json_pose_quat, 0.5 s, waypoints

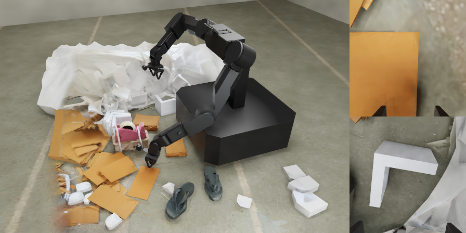R 282 -406 303, 1 0 -100, 27 -96 0, 60. L 494 153 29, 24 -6 -97, -56 -82 -9, 34. Camera 810 1493 1309, -27 -78 -56, -94 33 0
{"right": {"position": [0.282, -0.406, 0.303], "rotation": [0.001, -0.991, -0.135, -0.006], "gripper": 0.060}, "left": {"position": [0.494, 0.153, 0.029], "rotation": [0.006, -0.946, 0.298, -0.126], "gripper": 0.034}}

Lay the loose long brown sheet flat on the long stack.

{"right": {"rotation": [0.002, -0.991, -0.136, -0.005]}, "left": {"position": [0.493, 0.154, 0.015], "rotation": [0.006, -0.947, 0.298, -0.123]}}
